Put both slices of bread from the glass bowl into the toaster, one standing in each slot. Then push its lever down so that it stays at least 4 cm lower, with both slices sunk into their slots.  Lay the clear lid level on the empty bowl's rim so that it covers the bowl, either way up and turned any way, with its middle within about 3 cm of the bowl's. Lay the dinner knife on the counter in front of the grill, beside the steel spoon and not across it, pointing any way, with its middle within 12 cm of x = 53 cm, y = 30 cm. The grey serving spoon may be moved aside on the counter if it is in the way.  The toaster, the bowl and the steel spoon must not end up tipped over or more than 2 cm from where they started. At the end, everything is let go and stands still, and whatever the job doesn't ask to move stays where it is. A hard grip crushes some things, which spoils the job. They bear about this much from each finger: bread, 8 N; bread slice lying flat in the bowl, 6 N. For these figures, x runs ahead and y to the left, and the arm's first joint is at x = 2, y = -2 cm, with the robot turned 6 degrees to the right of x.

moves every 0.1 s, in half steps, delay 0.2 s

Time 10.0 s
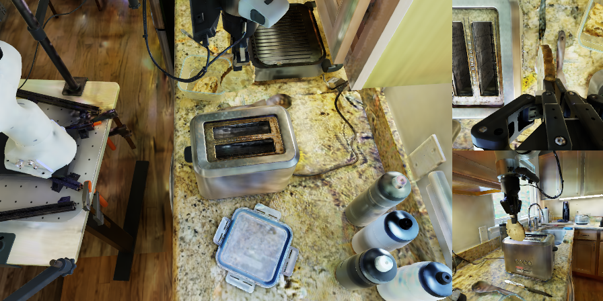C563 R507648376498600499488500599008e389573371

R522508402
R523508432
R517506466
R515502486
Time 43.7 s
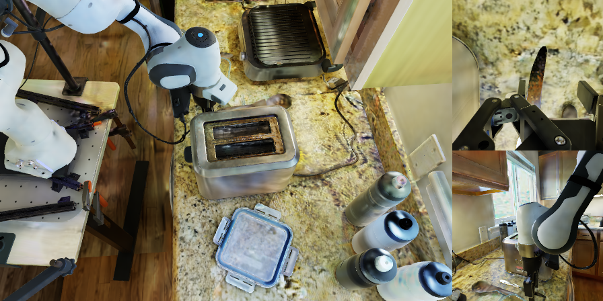C563 R485719391500600501479499598064e398577372

R508528498500504493500
R510528499500504496500
R513528498
R513524498
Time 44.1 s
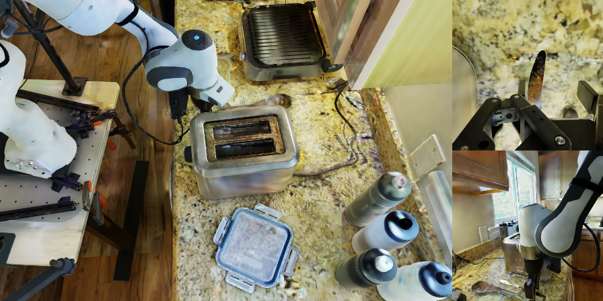C563 R484721391501600501481499598064e398578372

R514522499
R514518499499502495500
R514516499499502495500
R514516499499502495500
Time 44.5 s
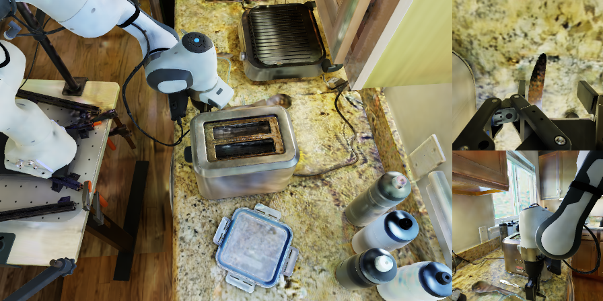C563 R484722390500600501481499598064e399578372

R514516499
R512514500
R506510501
R503510502
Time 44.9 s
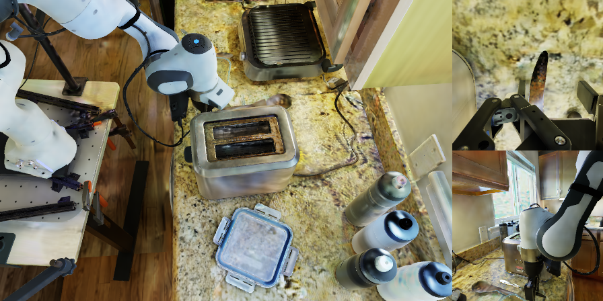C563 R485723390503600501482500598064e400578372

R502510501
R502510501
R502510501
R502508501500500500472
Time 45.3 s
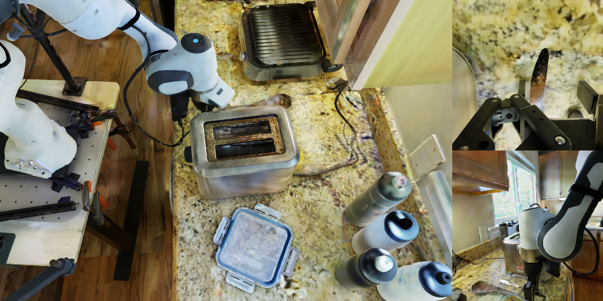C563 R485723390503600501482500598064e400578372

R502508501500500500472
R500508500501500503475
R495504497501500503486
R492506493
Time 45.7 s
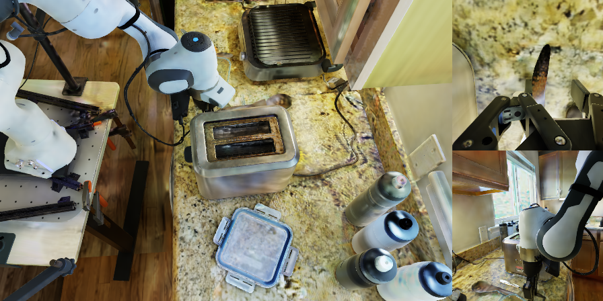C563 R487722391505600501481500598038e400578372

R492506493
R492506493500500504463
R492506493500500504463
R491508492500500504467
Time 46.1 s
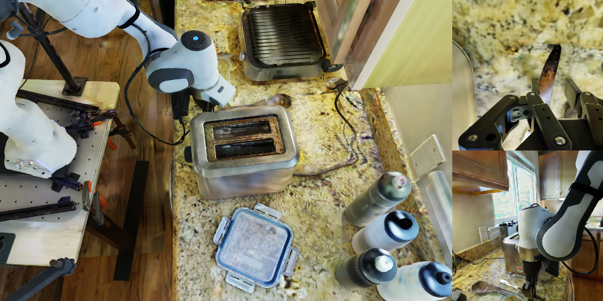C563 R487722391505600501481500598033e399578372

R488502493500500504477
R488504493500500504481
R488504493500500504481
R488502493500500504481
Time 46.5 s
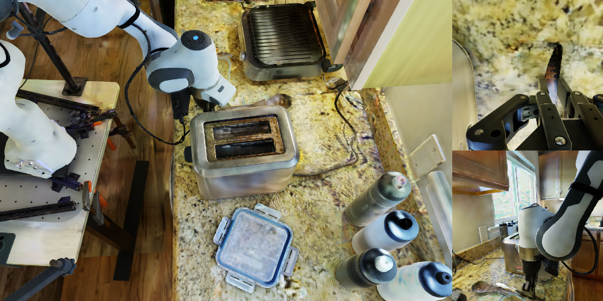C563 R487721391505600501482500598019e399578372

R488502493
R488502493
R488502493
R488502493
R488502493
R488502493
R488502493
R488502493
R488502493
R488502493
R488502493
R488502493
R487498495
R487494495
R486484496
R486472496
R482452503
R481432510
R479410525
R474392541
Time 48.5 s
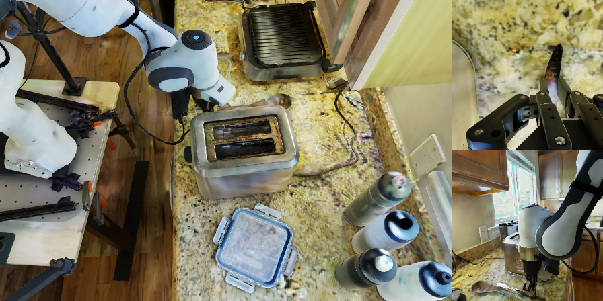C563 R486719391503600500482501598019e396577373

R468386555504500500490
R460386565
R456400572514504499490
R452414576522506499490
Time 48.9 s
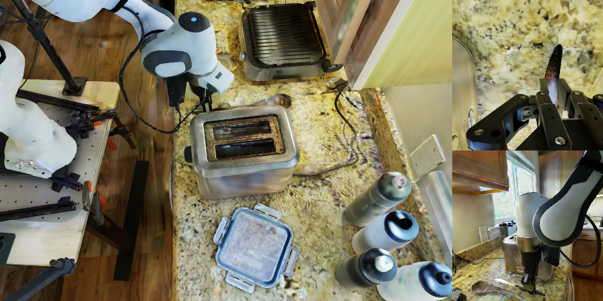C563 R484708397502600501482500598019e390574374

R449434581534510497490
R448448583543512497490
R448458586550514497490
R452466588552514493490
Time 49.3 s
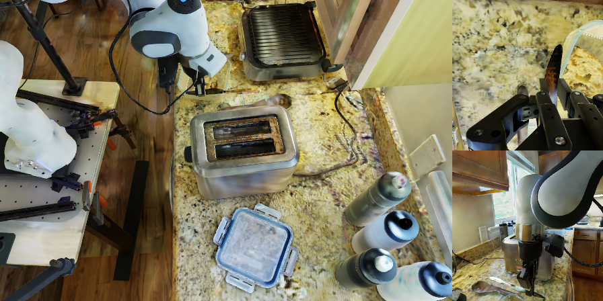C563 R477700411502598519490481598019e380571375

R456470588553516492490
R456472588554516490490
R459474587553516489490
R463474585553516489490
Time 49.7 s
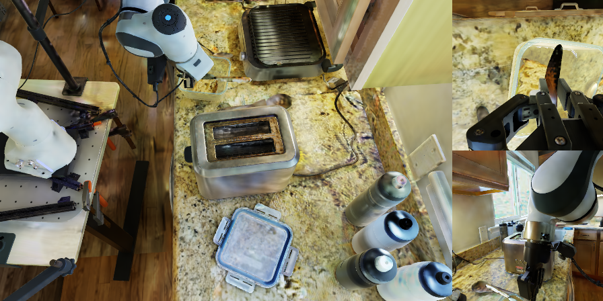C563 R470699425505589546499454589019e376570376

R465476588544514491490
R467478589538512490490
R468482599526508492490
R469488607517504491490
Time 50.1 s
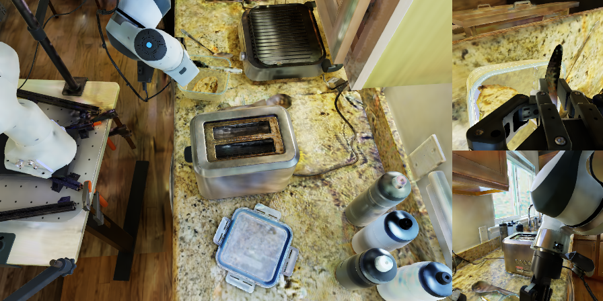C563 R465699437510577563506436577019e375570377

R474496605508502493490
R480500599504500493490
R492500578502500492490
R503496559502500492490
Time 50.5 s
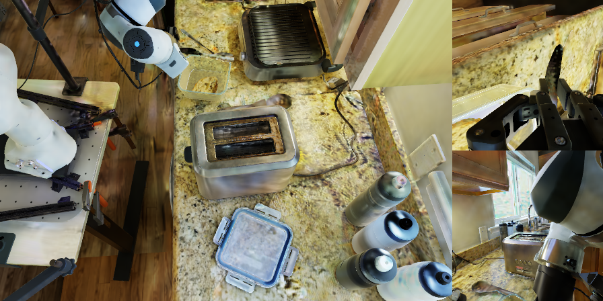C563 R458699453511573568507431572019e375570380

R511494537502500492490
R515490522501500494490
R517488514501502494490
R515486513502502492490
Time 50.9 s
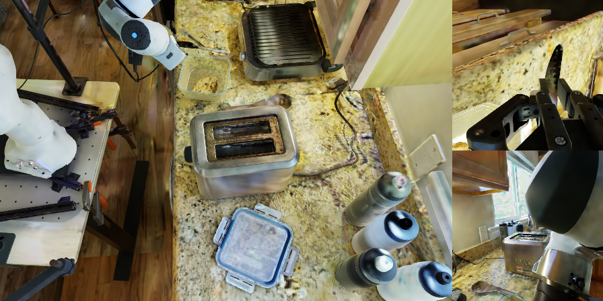C563 R457701457511573568506431572019e377571381

R515484513502500492490
R513484514502500492490
R511486513
R507490508
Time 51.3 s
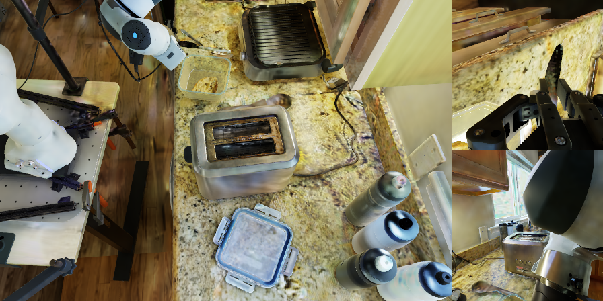C563 R458700458513572568505431572019e377571382

R503496502
hold
hold
hold
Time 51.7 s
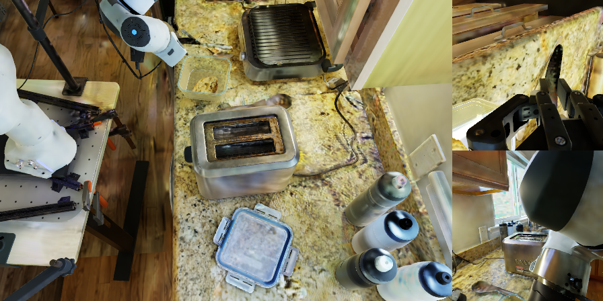C563 R459699459514572568504431572019e377571382

R499506497
R498510499
R497526501496500502490
R496540502
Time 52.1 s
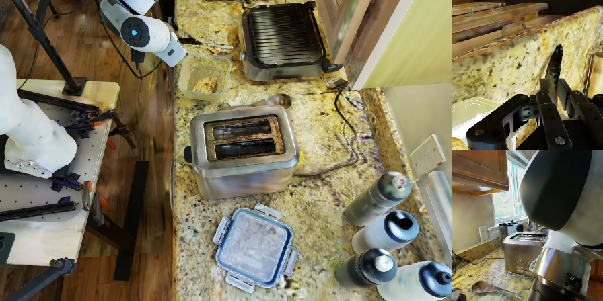C563 R459699459514572568504431572019e378571382

R498554503494500503490
R500562507494500503490
R505564507491502504490
R507562508490502506490
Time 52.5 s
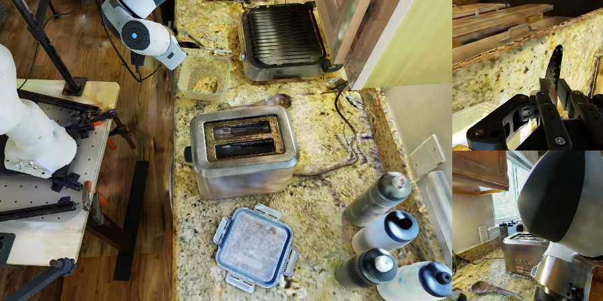C563 R458706458514574566505433574019e383573384

R508556507490502506490
R507548508490500506490
R508538507491500504490
R505530507494500503490
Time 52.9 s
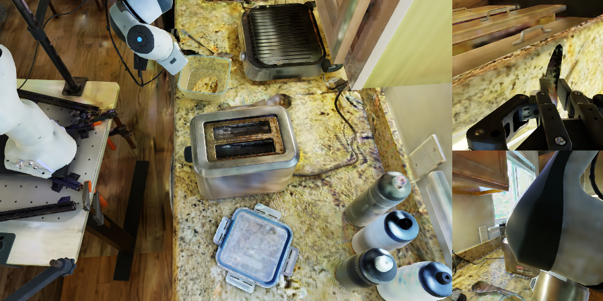C563 R458713458513577563508436576019e388575386

R503522506
R501516505
R501510503
R501506503
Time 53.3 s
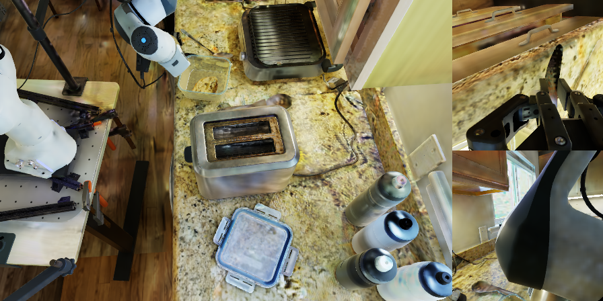C563 R459717459512578561509438578019e392577387

R499504502498498499514
R499502502498498499510
R499502502498498499510
hold
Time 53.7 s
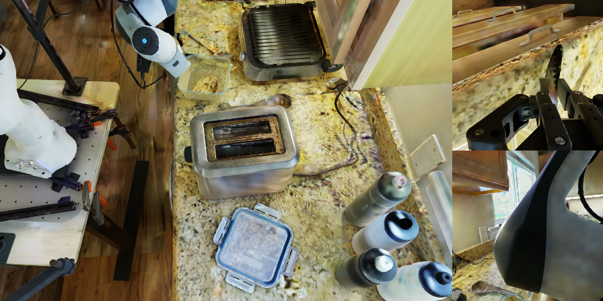C563 R459717459512578561509438578027e392577388

R497504501
hold
hold
hold
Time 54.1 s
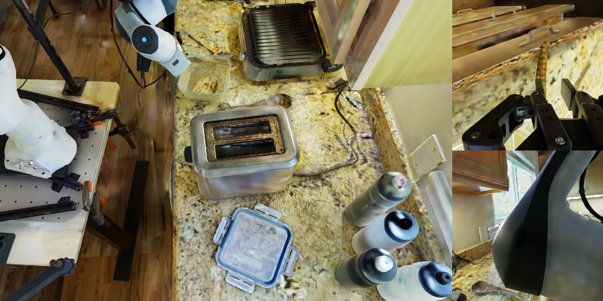C563 R459717459512578561508438578028e392577388

hold
hold
hold
hold
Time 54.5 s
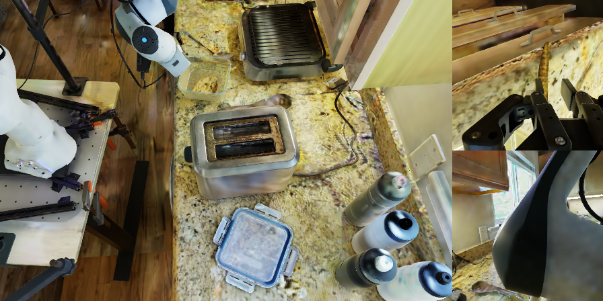C563 R459717459512579561508438578028e393577388

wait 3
R500492500
R498486499
R497464494
R495444488
R495416476
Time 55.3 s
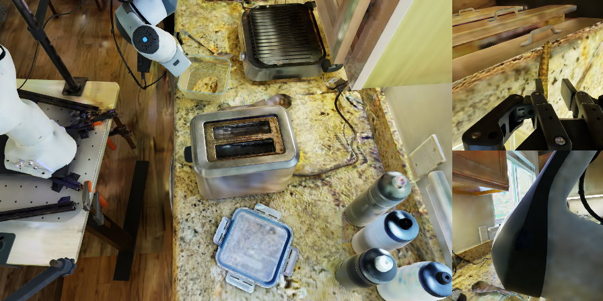C563 R459717459512579560507439579028e391577388

R491394463
R493388445502508504500
R494386430500512507500
R503404423496526511540
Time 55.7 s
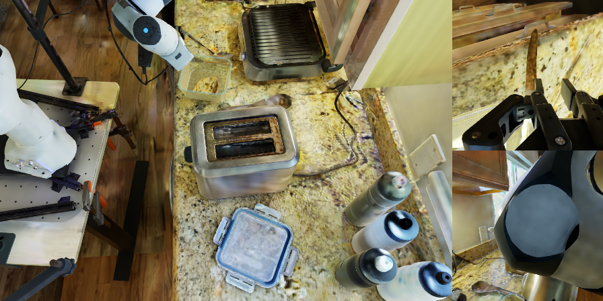C563 R463707457513579560507439579028e385574385

R506422421493536517540
R513444425489550524540
R519460428487560527540
R527472430483568529537
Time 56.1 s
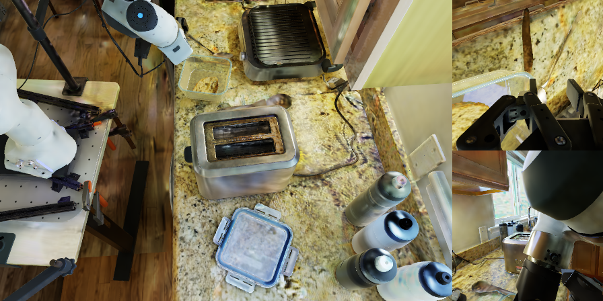C563 R468694447517582554522443579051e374570380

R533482431481574528527
R533490438480578527518
R531494451481576526508
R522496466486560520500
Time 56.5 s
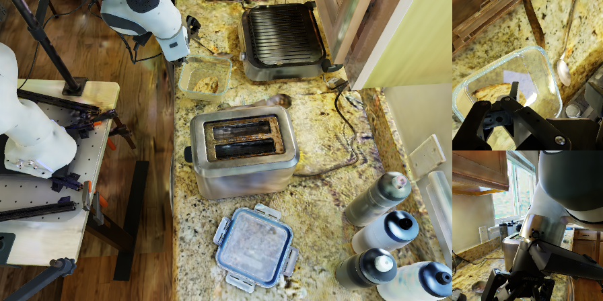C563 R474691437521590539555457572088e371569378

R517500475487562523500
R510506483489550519500
R513512482485560526500
R511518485483568529500
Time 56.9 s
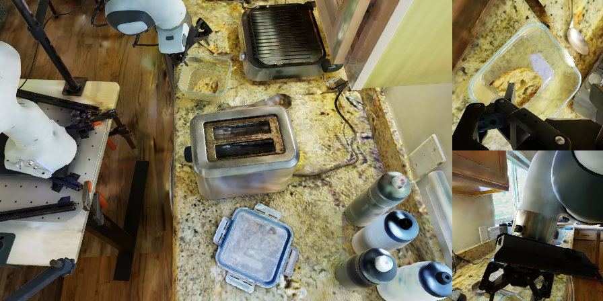C563 R478691432522595523579468552088e373570379

R510516487485560526500
R513520489483568529500
R513530489482574531500
R515538490479580532500
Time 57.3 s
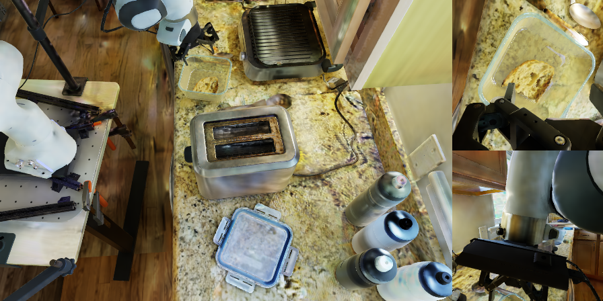C563 R479693430517598511593480531088e378571379

R515556490483570529500
R513572489486556524500
R507584488492536518500
R504588486495522513500
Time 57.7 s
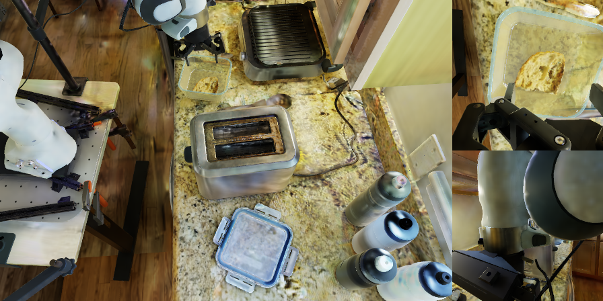C563 R482699428507600498600493498088e388574379

R500570488495512509500
R501550494498508503500
R500526500499506502500
R499508502
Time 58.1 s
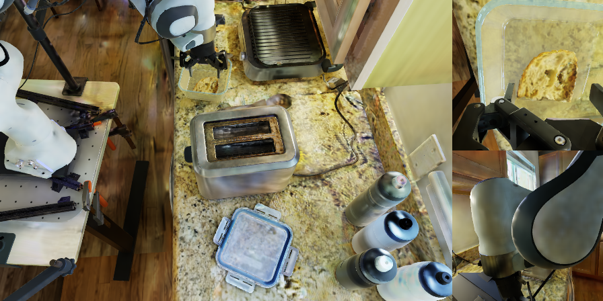C563 R482712426501600495600499491088e397578379

hold
R500496500
hold
hold
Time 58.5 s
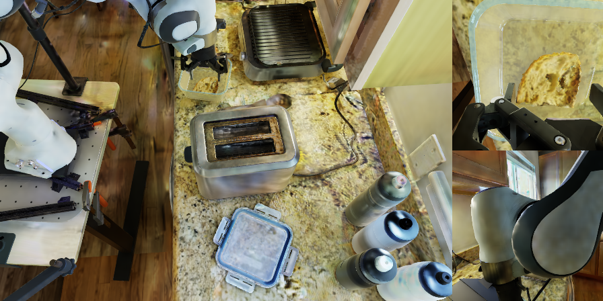C563 R482713426501600495600499491088e399579379

hold
hold
hold
hold
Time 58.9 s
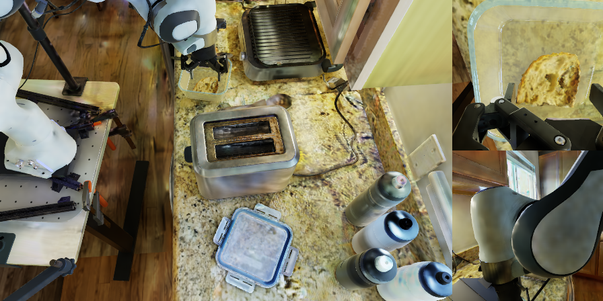C563 R482713426501600495599499489088e399579379

hold
R499502497
R499506497500502500500
R500514496500504500500
R501524494500506500500
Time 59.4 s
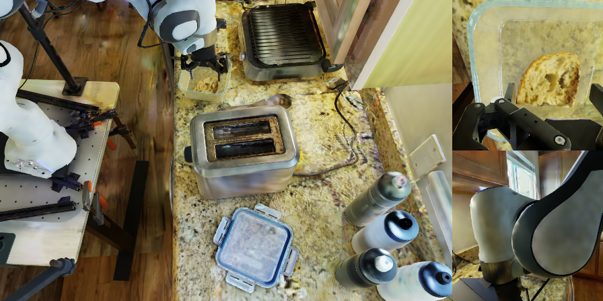C563 R482713426501600495599498488088e399579379

R501532494
R503538495501506498500
R503536495
R502534497
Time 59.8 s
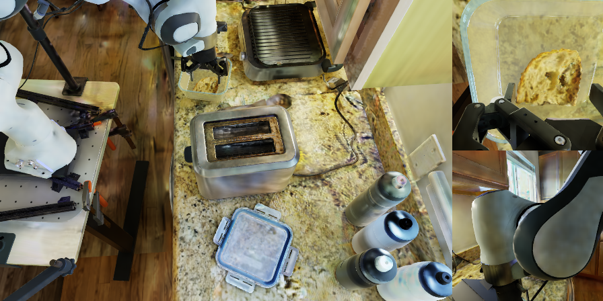C563 R482715424501600494599499486088e400580379

R499528495
R495522493
R493518492
R492514491
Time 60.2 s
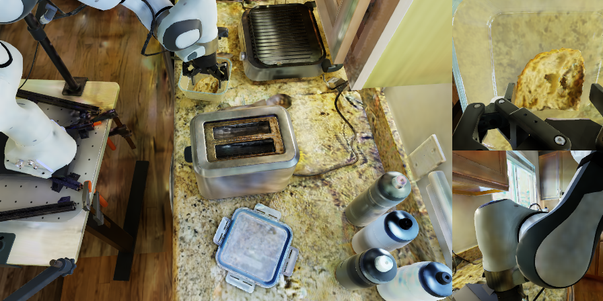C563 R483719423501600494599499484088e403581379

R492512493
R493510496
R495508497
R497506498
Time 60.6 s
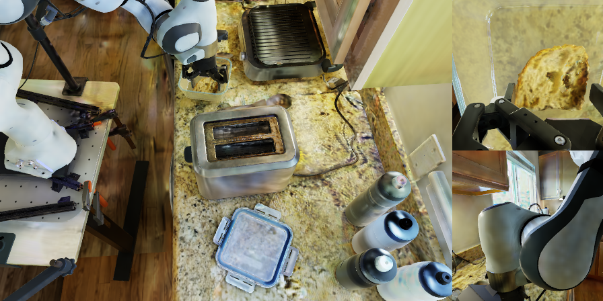C563 R482720422500600494599499484088e403581379

R497506498501498498494
R497506498501498498494
R497504498
hold
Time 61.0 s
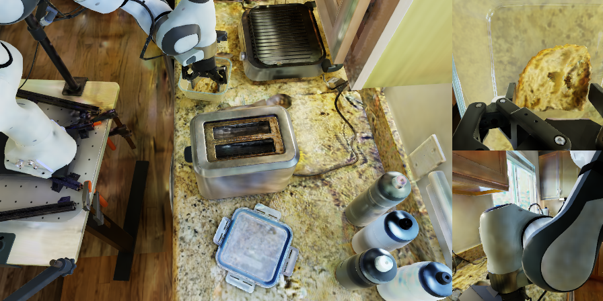C563 R482721422501600494599498485081e403581379

hold
hold
hold
hold
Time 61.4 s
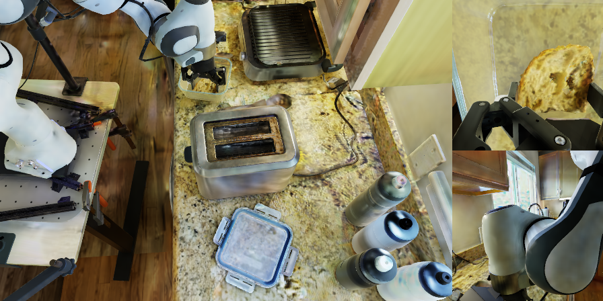C563 R482721421502600494599498485081e403581379

hold
hold
hold
R500500500
R498502499
R499504497
R499504497
R499504497
R500504500
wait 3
R500502500500500500494
R500502500500500500494
R500502500500500500495
hold
hold
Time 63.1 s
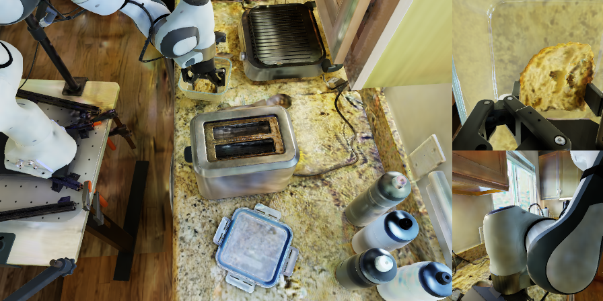C563 R482722421502600495599497485075e402581379

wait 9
R501498503
R501492503
R500480507
R499468509502500501500
R501450519506502501500
R501432526511502502500
R500420537518502501500
R498414540521502500500
R496426546521500503500
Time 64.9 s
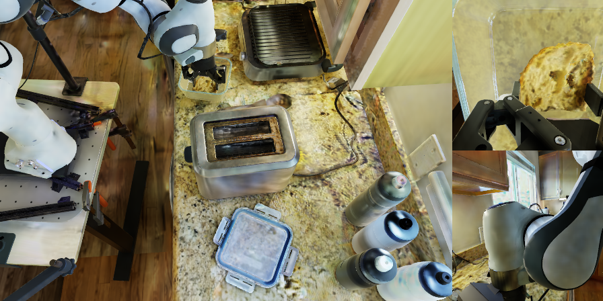C563 R483716425503600501599497484075e400579379

R494440550520500502500
R494462554517500503500
R497478561515500502500
R503492559513500501500
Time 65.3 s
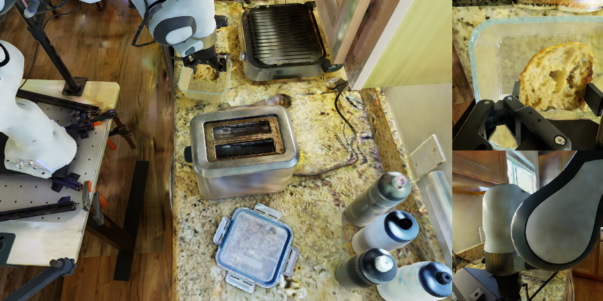C563 R483710432503600509599499483075e397578379

R507502560513500501500
R509514552513500501500
R509522544512500503500
R510524536513500501500
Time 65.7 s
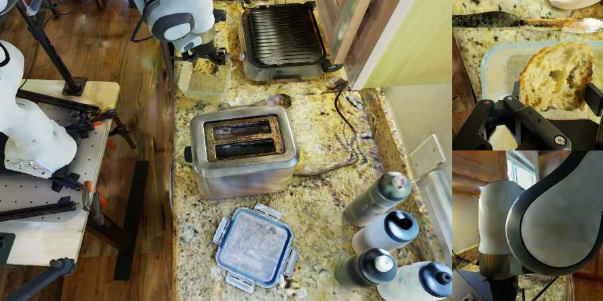C563 R483710437504599513599498483075e398578379

R508524530515500502500
R507520527515500502500
R506518522513500501500
R505510519512500500500
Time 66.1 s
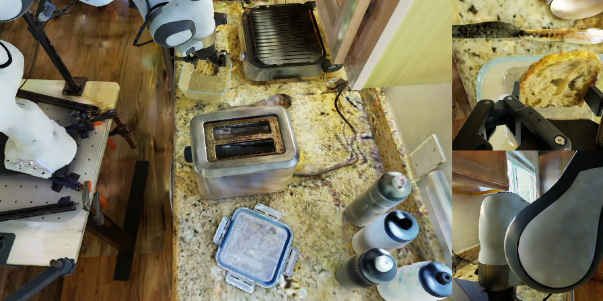C563 R483716440504598517599499483075e402581379

R503506515512500500500
R501498514509500501500
R500494512506500501500
R500490512506500501511
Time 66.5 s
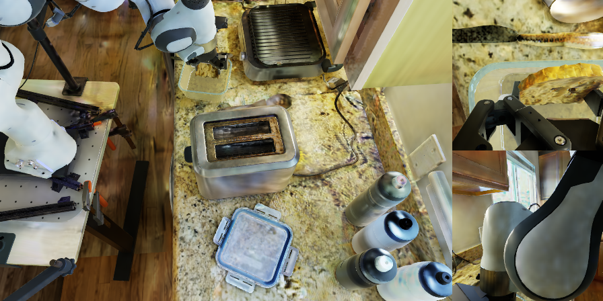C563 R484718440504598520599499483075e404582379

R499490513506500501511
R499490513506500501508
R500490512
R499492509
